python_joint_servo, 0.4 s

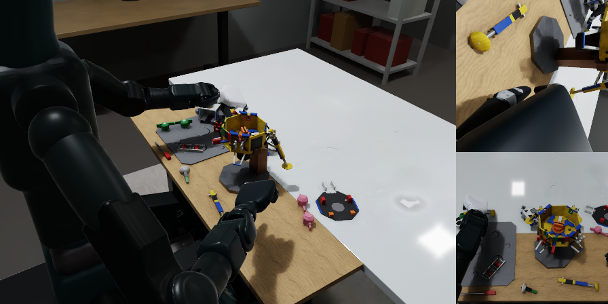R joints -17 -58 43 -13 -63 1 -11, 399 -206 81, 43 61 -66, 53 42 74, 3, tips -32 70 211, -23 93 204, -28 67 143, -46 80 131, -69 90 130. L joints -50 13 -16 48 96 6 -18, 649 242 21, 44 11 -89, 89 3 45, 24, tips 7 72 218, 2 116 214, 16 74 153, 34 84 140, 58 94 142. Camera -34 -789 747, 42 69 -58, 85 -52 -1
right.servo_j([-0.302, -1.009, 0.759, -0.219, -1.093, 0.018, -0.198])
right.gripper.move(0.003)
right.move_thumb(-0.032, 0.070, 0.211)
right.move_index(-0.023, 0.093, 0.204)
right.move_middle(-0.028, 0.067, 0.143)
right.move_ring(-0.046, 0.080, 0.131)
right.move_little(-0.069, 0.090, 0.130)
left.servo_j([-0.869, 0.225, -0.279, 0.840, 1.667, 0.113, -0.322])
left.gripper.move(0.024)
left.move_thumb(0.007, 0.072, 0.218)
left.move_index(0.002, 0.116, 0.214)
left.move_middle(0.016, 0.074, 0.153)
left.move_ring(0.034, 0.084, 0.140)
left.move_little(0.058, 0.094, 0.142)

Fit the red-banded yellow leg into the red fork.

right.gripper.move(0.000)
right.move_thumb(-0.032, 0.069, 0.211)
right.move_index(-0.023, 0.093, 0.205)
left.servo_j([-0.893, 0.214, -0.273, 0.925, 1.663, 0.119, -0.266])
left.gripper.move(0.031)
left.move_index(0.002, 0.115, 0.214)
